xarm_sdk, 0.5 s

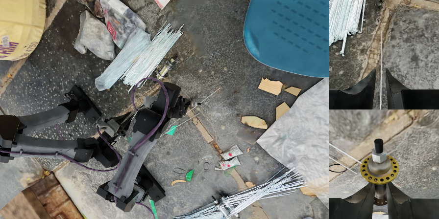R 429 -73 59, 2 4 -100, 69 72 5, 16. L 206 41 70, 85 18 -49, 20 -98 0, 16. Camera 654 -82 758, -41 6 -91, 69 -64 -35
right.set_servo_cartesian([428.6, -72.9, 58.6, 177.3, -0.8, 136.4])
right.set_gripper_position(161)
left.set_servo_cartesian([206.2, 40.8, 70.2, 180.0, -60.3, 11.7])
left.set_gripper_position(152)

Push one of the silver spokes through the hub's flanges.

right.set_servo_cartesian([449.8, -117.4, 124.5, 153.0, -3.2, 130.2])
right.set_gripper_position(0)
left.set_servo_cartesian([205.5, 39.0, 67.8, 180.0, -61.9, 11.7])
